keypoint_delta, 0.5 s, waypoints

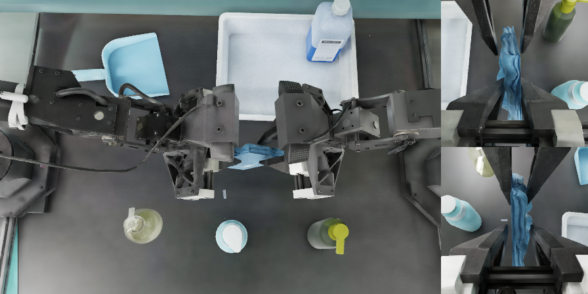R 63 574 147, -68 74 -1, -5 -3 100, 25. L 16 583 145, 69 72 -1, -3 1 -100, 13. Camera 803, -1 97 26, 100 1 0

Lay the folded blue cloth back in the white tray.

R499499500498498525501500476 L499499500500501476501501526
